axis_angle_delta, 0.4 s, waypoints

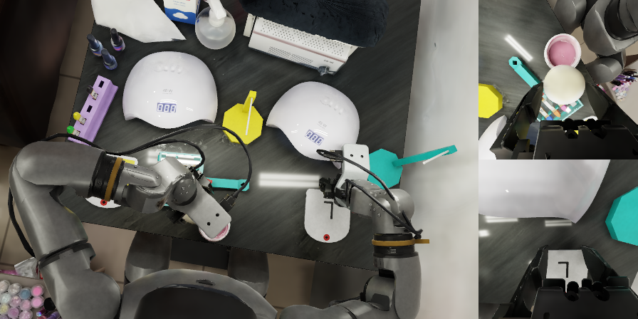R 254 -249 32, 21 2 -98, 8 -100 0, 50. L 157 28 77, -20 -26 -94, -83 56 2, 63. Camera 146 30 859, 15 -9 -99, 17 -98 11

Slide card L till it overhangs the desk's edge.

right position: -0.3 -0.2 -1.6; rotation: 0.17 0.75 -0.64 0.7; gripper: 5.0
left position: -0.8 -1.2 -0.1; rotation: -0.83 0.56 -0.01 10.2; gripper: 5.8
